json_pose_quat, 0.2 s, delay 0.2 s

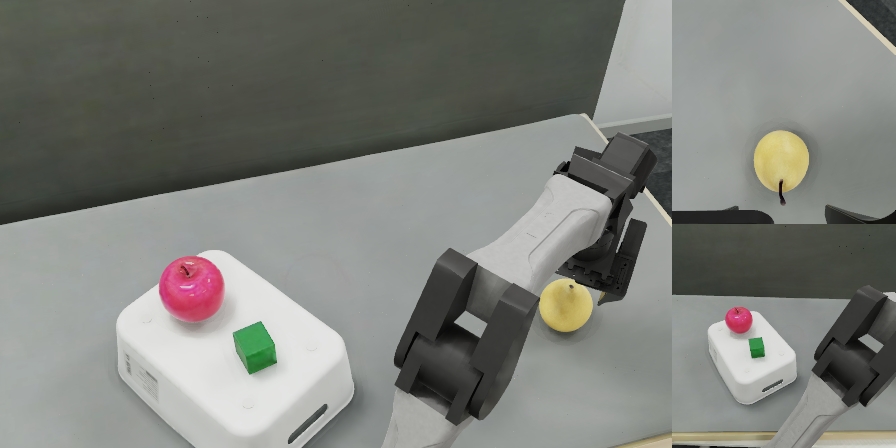R 141 -472 107, 23 -41 -89, -87 -49 0, 74. Camera -241 175 961, 56 -40 -73, -59 -81 0
{"arm": {"position": [0.141, -0.472, 0.107], "rotation": [0.122, 0.840, -0.488, 0.206], "gripper": 0.074}}

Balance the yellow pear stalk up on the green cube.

{"arm": {"position": [0.154, -0.495, 0.055], "rotation": [0.121, 0.840, -0.486, 0.207]}}
